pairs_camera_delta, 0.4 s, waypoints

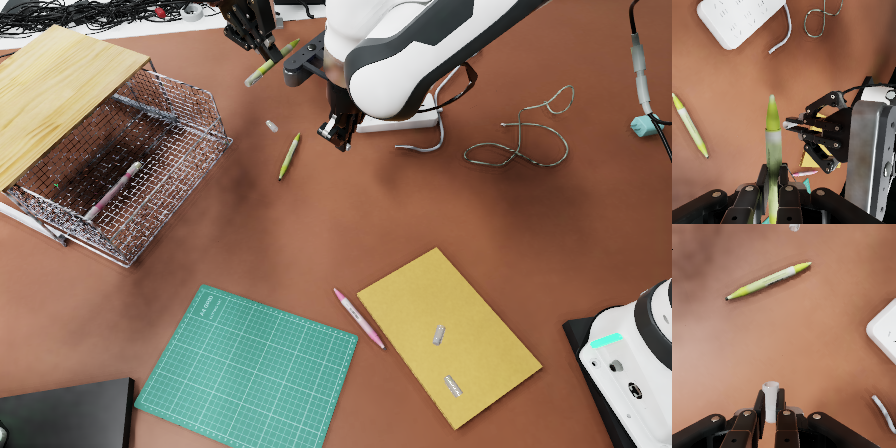R 13 -150 788, -7 46 88, 61 -68 41, 13. L -109 -287 737, 56 75 34, 57 -5 -82, 12. Camera 716, -3 -53 -85

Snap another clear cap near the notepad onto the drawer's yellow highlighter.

R: position x=+49 y=-76 z=+3 rotation rx=+6.7 ry=-18.2 rz=-25.5 grip=-13 | L: position x=+0 y=+0 z=+0 grip=-12
